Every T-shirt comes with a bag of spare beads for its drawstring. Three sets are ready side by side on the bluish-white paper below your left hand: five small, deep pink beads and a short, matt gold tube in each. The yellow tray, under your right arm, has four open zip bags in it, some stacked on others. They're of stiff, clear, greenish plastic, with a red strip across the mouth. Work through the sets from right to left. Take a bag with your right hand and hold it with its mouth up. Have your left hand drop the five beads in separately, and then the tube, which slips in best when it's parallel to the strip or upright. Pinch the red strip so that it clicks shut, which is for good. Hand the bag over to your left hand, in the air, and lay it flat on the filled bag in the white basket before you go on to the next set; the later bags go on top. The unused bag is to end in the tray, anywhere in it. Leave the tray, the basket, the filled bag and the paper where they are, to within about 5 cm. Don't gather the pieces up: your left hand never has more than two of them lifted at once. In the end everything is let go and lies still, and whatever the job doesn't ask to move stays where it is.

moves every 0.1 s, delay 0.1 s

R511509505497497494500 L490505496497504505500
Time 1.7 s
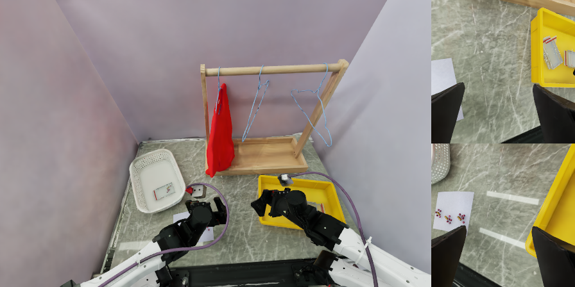C549 R541677326451551571585545527087 L497676320535548580588455489087

R523518509494494488500 L480509491494509509500
R523518509494493487500 L480508491495509509500
R523517508493490485500 L475508489494511512500
R521512508494486484500 L474511485493514514500
R516505508496488488500 L478511488494512513500
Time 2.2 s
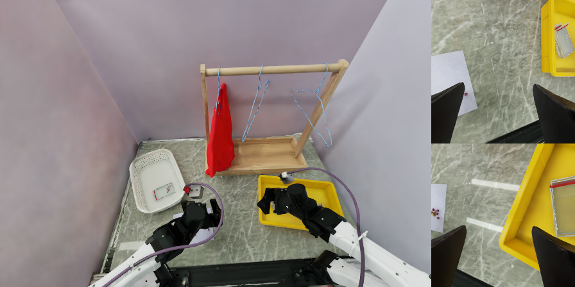C549 R550686329458564564590535525087 L491679317536556574591461485087

R521508510496488486500 L476508487494513513500
R522511509495487484500 L476507486494515514500
R518507509496488487500 L479503489495513511500
R523510512495490485500 L476503488495513512500
R525512512495489483500 L475503486495515513500
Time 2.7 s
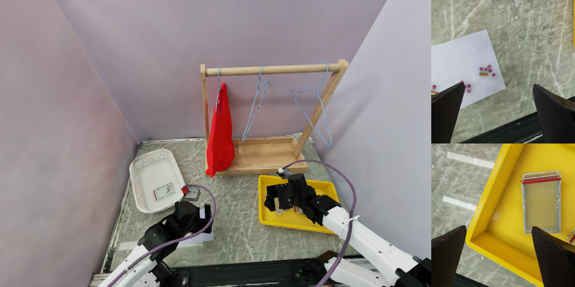C549 R560694333466577554593521530087 L481686313533570564594475478087

R521508512496491486500 L479501489496513511500
R523509512496492485500 L478501489497512512500
R522507511496493486500 L481501489497512511500
R523506513497493486500 L480501490497511511500
R519504512498495488500 L483499493498509509500
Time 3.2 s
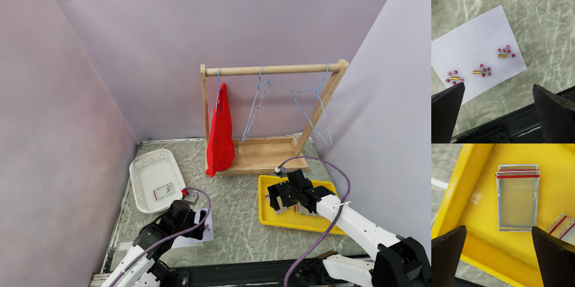C549 R568700336475586544593508537087 L472689308529579554594487468087

R513499508500496492500 L485498494499508508500
R507494507501497495500 L487497495499507507500
R503492507502498497500 L488497496500506506500
R502491507 L489496497500506505500
R502492506 L490495498500505504500
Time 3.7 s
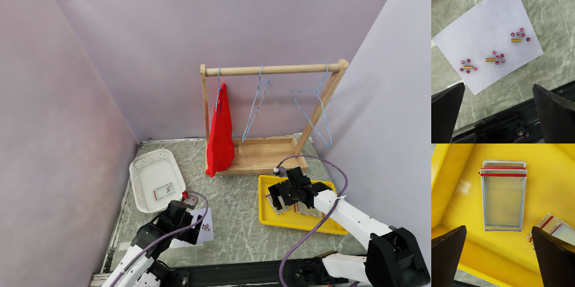C549 R572703337480589541592502540087 L467692305524584548592495462087

R501492506 L491495498500505504500
R501493505 L492495498500504503500
R501497503 L493495499500504503500
L495494500501503502500
L497493501
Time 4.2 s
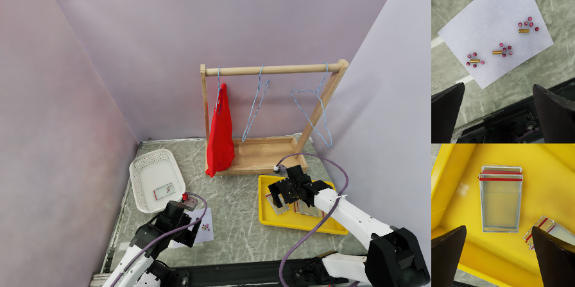C549 R572701339481588543591500541087 L464693303521587545591500458087

L499493502
L500492502
L500492503
L500492503
L500493503
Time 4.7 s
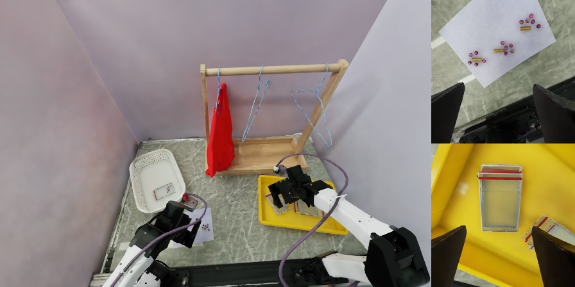C549 R572701339481589542591500541087 L463693303521587545590501456087

L500495502
L500498500
hold
hold
hold
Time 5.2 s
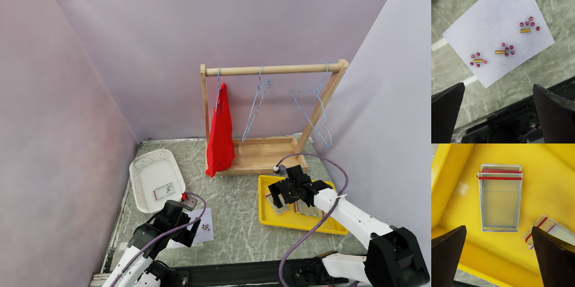C549 R572701339481589542591500541087 L463691304522586546590501456087

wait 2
R501510497493501498500
R502520494486501495500
R503528492480501493500
R504529489479501492500
R504522488483501493500
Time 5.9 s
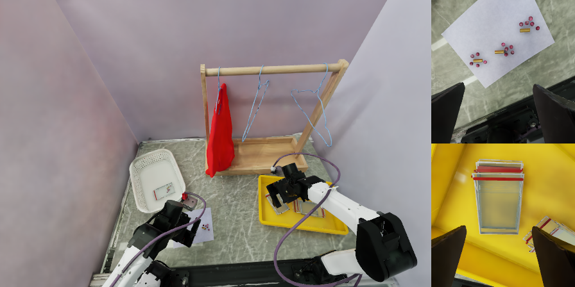C549 R572707339486594531591501540087 L463691304522586546590501456087

R504517489486501494500
R502513491489501495500
R501512493490501496500
R500511493491501497500
R500510493492501497500
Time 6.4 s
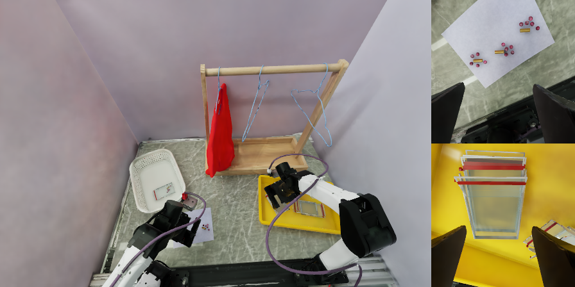C549 R574714338492598517592501540087 L463691304522586546590501456087

R500509493492501497500
R499509493492501497500
R499508493493501497500
R499505492494501498500
R499502492496501498500
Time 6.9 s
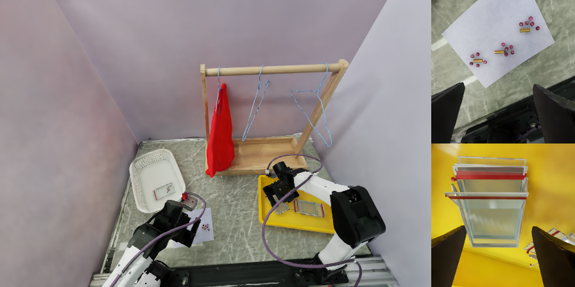C549 R574717339494599511592501539087 L463691304522586546590501456087

R499500492497500499500
R498500493497500499500
R498500493497500499500
R498500493
R499500495
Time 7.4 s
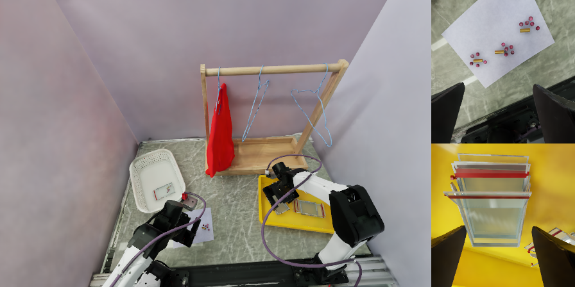C549 R574717337495599509592501539087 L463691304522586546590501456087

R500500497
hold
hold
hold
hold
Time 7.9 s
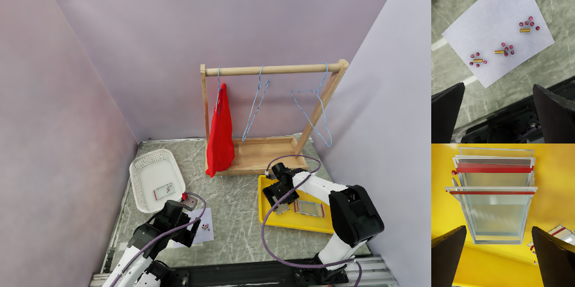C549 R574717336496600508592501539087 L463691304522586546590501456087

R500501501500500500467 L500500500500500500460
R500501501500500500467 L501500500500500500460
R500500501500500500477 L500500500500500500460
R500500501501500500489 L500500500500500500471
R500500500501500500488 L500500500500500500476
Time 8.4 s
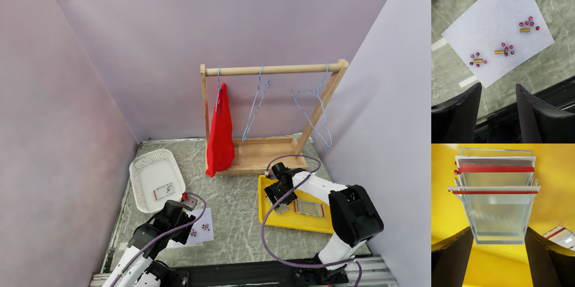C549 R574717336496600507592501539066 L463691304522586546590501456037

R500500500501500500488 L500500500500500500489
hold
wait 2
R499486496502499501490
R496471494504498501490
R495459493506497502490
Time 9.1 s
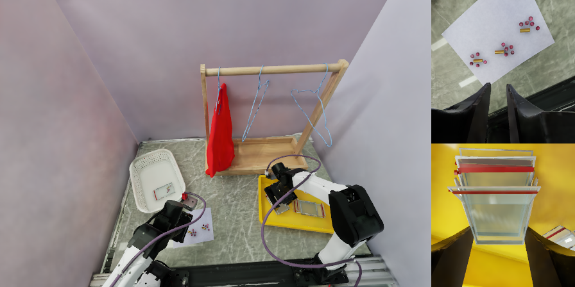C549 R573717336496600508592501539066 L463691304522586546590501456019

R488451492511495505490
R483450491515494507490
R483461493513494507490
R481465489513493508490
R480470486513493508490
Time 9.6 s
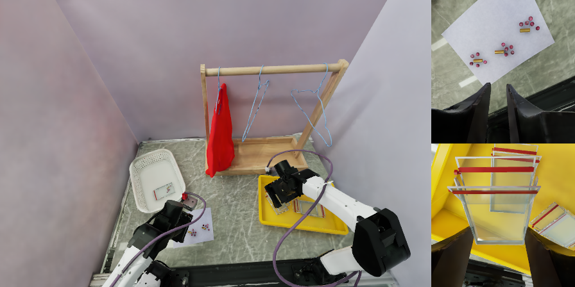C549 R569700335489596524589499546066 L463691304522586546590501456019

R484479486509494507490
R478479486513493509490
R474480487515493511490
R466487483517491513490
R461487485520490515490
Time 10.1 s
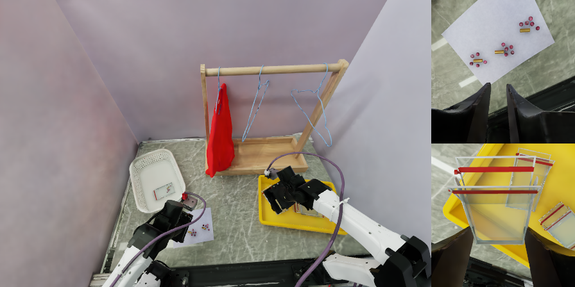C549 R562691328479591536584498554066 L463691304522586546590501456019

R458491488522491517490
R456495489522492518490
R455496491522492519490
R453493493523493521490
R452490495523494522490
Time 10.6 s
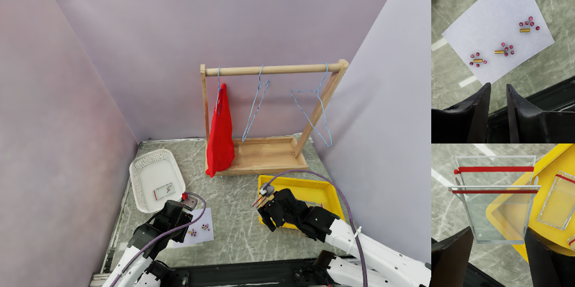C549 R548692316457577548574499567066 L463691304522586546590501456019

R451488495524494523490
R454485497522495523490 L510510506497502501500
R457483498521496524490 L520519512493503503500
R463480501518498522490 L525523515493504504500
R463479500517498523490 L531528519492505505500
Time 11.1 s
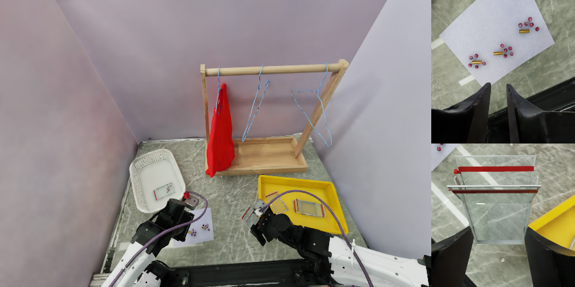C549 R534696309438557554565498576066 L465694305521589541589500454019

R461479497517497523490 L532525522494504503500
R463482496515497522490 L530518523497503502500
R463486494514497521490 L531520524497503502500
R464484495513498521490 L531521522497503503500
R465482495512499521490 L529522520496503503500
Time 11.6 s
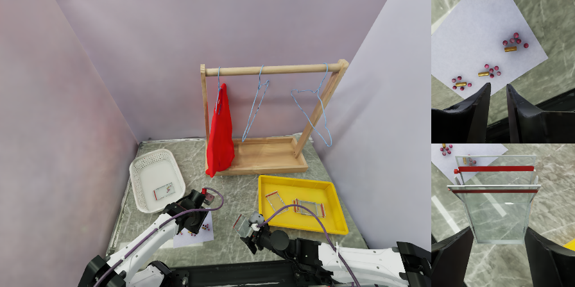C549 R523698303427541555559497581066 L475705311517595527586499448019

R474478499510500518490 L521516514498502502500
R480474502508501517490 L517513511498502502500
R486474504507502515490 L515510509499502502500
R488481502506501512490 L516511508498502502500
R491487501505500509490 L513512506497502502500
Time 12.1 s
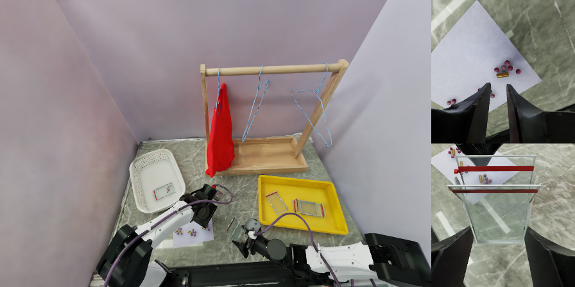C549 R515697301422528556558498582066 L482711317515596522584499445019

R493489501504500508490 L510510503498501502500
R495489501504500507490 L509509503498501502500
R495489500504500506490 L509508502498502502500
R495490500504500506490 L508509501498502502500
R496491500504500505490 L508509501498502502500
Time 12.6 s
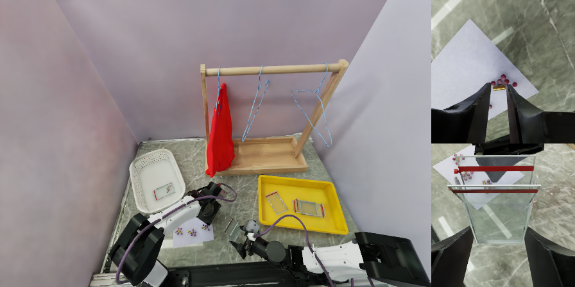C549 R513697300421525556558499582066 L486714320513597519583499444019

R496492501504500505490 L506507499498501502500
R498491501504500505490 L504505499
R498490502503500505490 L503504498
R499490501503500504490 L501503497
R499491502503500504490 L501504496
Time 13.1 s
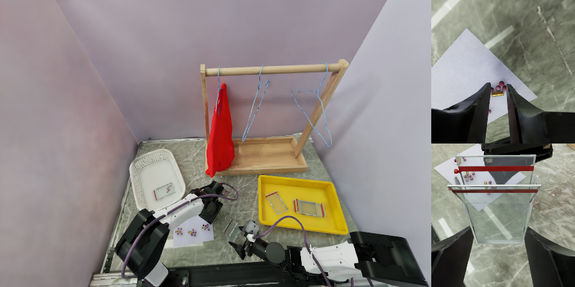C549 R513697300421524556558499582066 L487715321513598518582499443019

R499490502503500504490 L501504496
R499491501503500504490 L501503497
R499493501502500503490 L500502497
R499495501
R499498500
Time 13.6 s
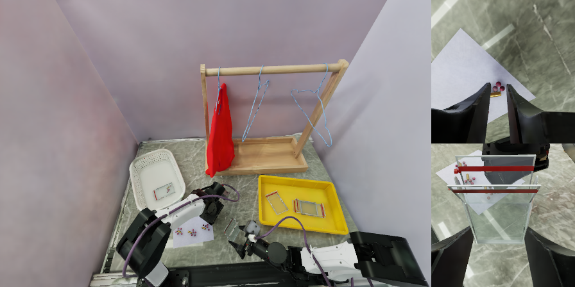C549 R512695300420520557558499582066 L488716320512598516582499442019

R500500500
hold
R501502500
R501502500
hold
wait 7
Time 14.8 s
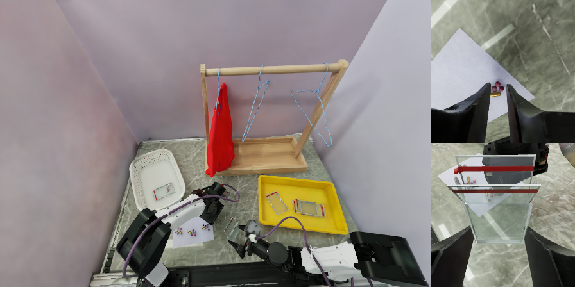C549 R512695300420519557558499582066 L488716320512598516582499443019

hold
hold
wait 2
L497501498
L495501497
L495503497
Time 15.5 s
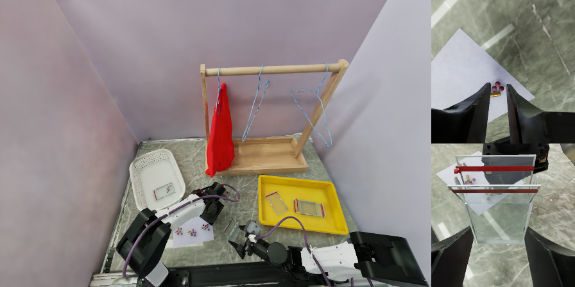C549 R512695300420520557558499582066 L488716319512598516582499443019

L496505498
L499505501
L500506503
L501506504
L501508504
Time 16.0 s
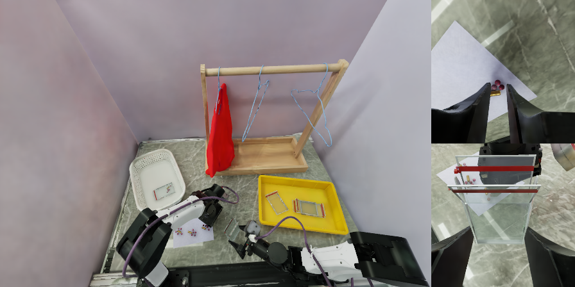C549 R512695300420519557558499582066 L487718318511598515582499443019

L501509504
L501510504
L501509504
L500508503
L500507503
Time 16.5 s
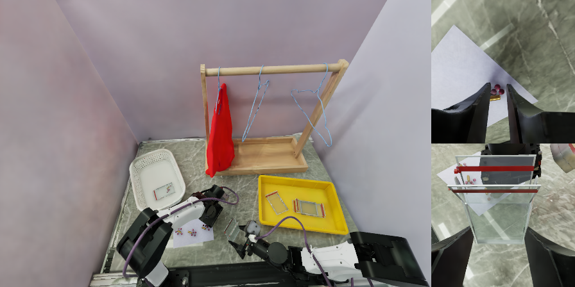C549 R512695300420519556557499582066 L487719318512598516582499443019

L500506502
L499506502
L499506502
L499505502
L499503502
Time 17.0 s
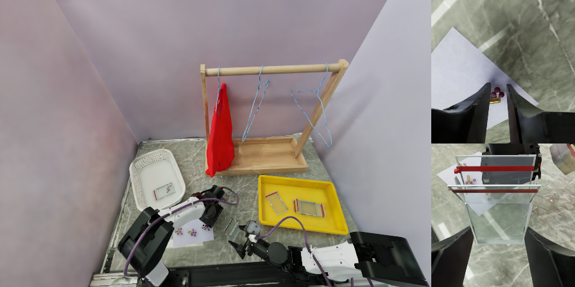C549 R512695300420519556557499582066 L487720318512598516582499443019

L500501502
L500501502
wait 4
L500499501501501500481
L500498500501501500481
L500499500501501501488
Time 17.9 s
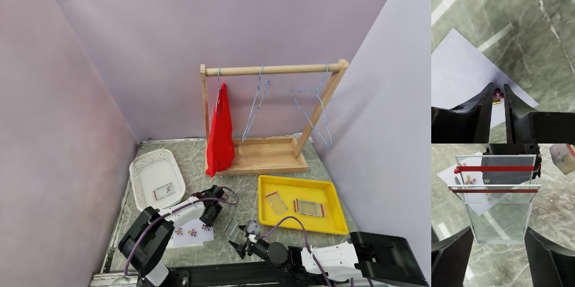C549 R512695300420519556557499582066 L487720318513598516582499443009

L499499499501500501495
L498478494502500500495
L497457488504500499495
L498438480506500497495
L501424473508501495495
L503421469508500494495
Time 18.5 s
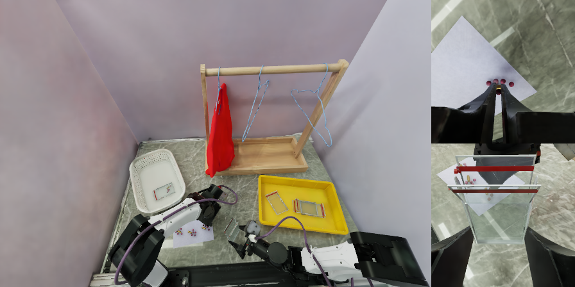C549 R512695300420519556557499582066 L486711317515597521582500443005

L502424467506500495495
L499428465505498496495
L497430465504498497495
L499431465505497496495
L502431466506497495495
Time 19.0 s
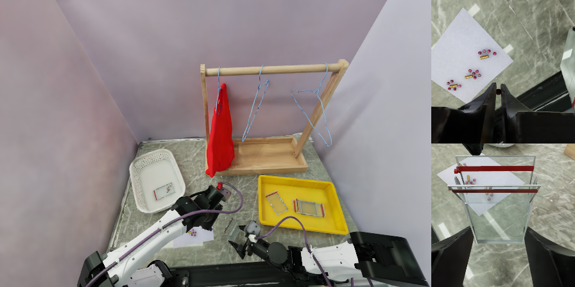C549 R512695300420519556557499582066 L490684309524591533580500441005

L513446474506497495495
L522460482506496496495
L524475490505495497495
L524487496504495498495
L521493500504495497495
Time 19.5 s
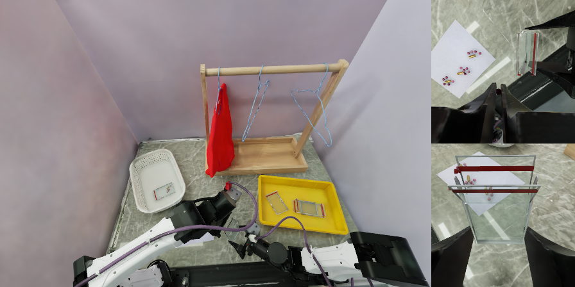C549 R512695300420519556557499582066 L500669302530587540579500439005

L520493502505496496495
L521490503505497494495
L520489503505498494495
L515487502504498494495
L514486501504499494495
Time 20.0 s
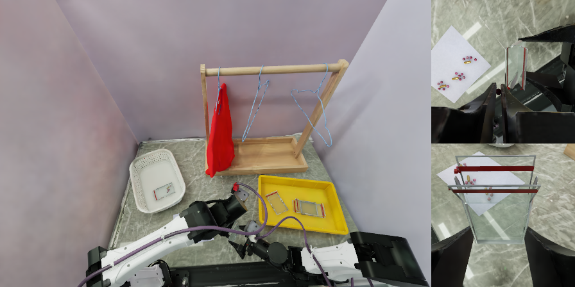C549 R512695300420519556557499582066 L505671303528586542581503441005

L513487501504499494495
L514488501504499494495
L515489501504499494495
L515490500503499494495
L512490499503499495495
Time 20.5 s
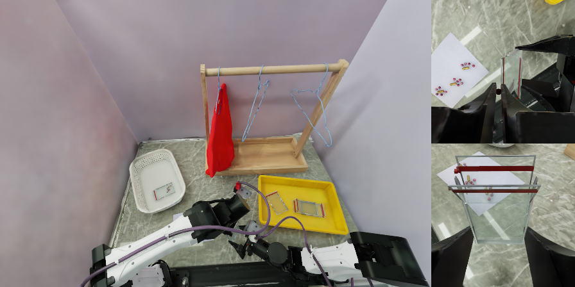C549 R512695300420519556557499582066 L508672305529585545581502442005

L509489498502499496495
L506489497502499496495
L505488497502499496495
L505487497502499496495
L505488497502500496495
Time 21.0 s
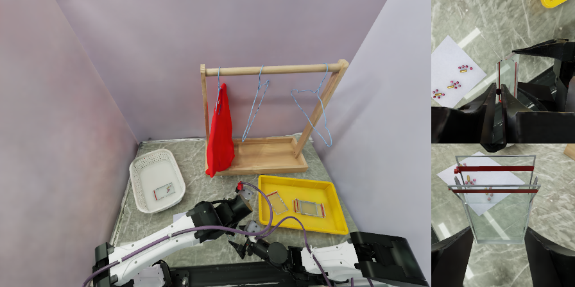C549 R512695300420519556557499582066 L510672305530584545582502442005

L504488498502500496495
L502490499501500497495
L500493500
L499494500
L498497499
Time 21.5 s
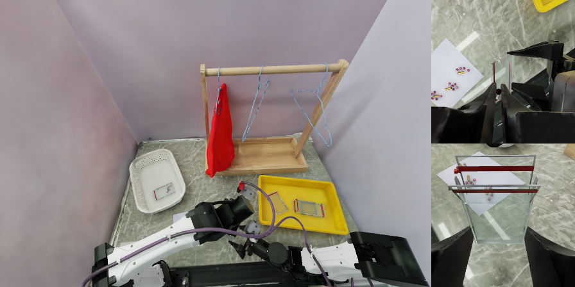C549 R512695300420519556557499582066 L512670304532583546581500442005

L498498500
hold
hold
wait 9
L499496500500500500514
L500490500500500500507
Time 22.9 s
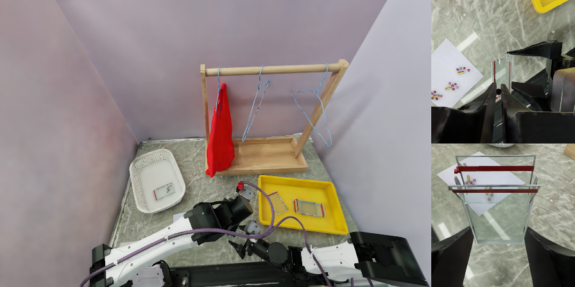C549 R512695300420519556557499582066 L511669304533582546582500442006

L486491495498497501505
L471495489496494503500
L457503484494491506500
L463504485494492505500
L461517488493490506500
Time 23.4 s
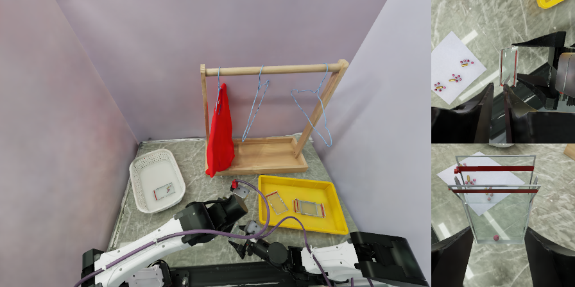C549 R512695300420519556557499582066 L506664302532583546584499445012

L460529491491488508500
L455537491489486510500
L463542495488486508500
L473546499488487506500
L481551503488488505500
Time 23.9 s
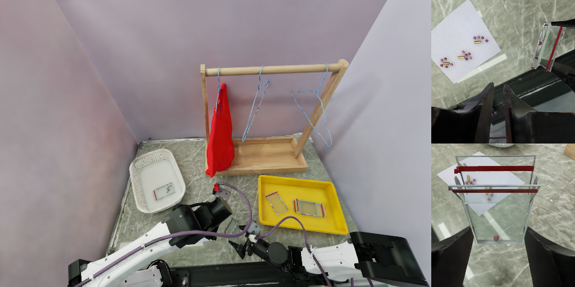C549 R512695300420519556557499582066 L491672300519589543591501458012

L492539502491492503500
L501538506493493500500
L505541509493493500500
L504550513492492501500
L504541510493493501500
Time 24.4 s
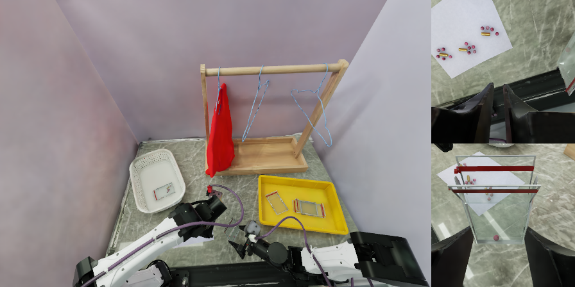C549 R512695300420519556557499582066 L486685303509593535595502469012

L506541510494494499500
L506541511494493498500
L503548512493492499500
L502541508494493500500
L504537507495494499500
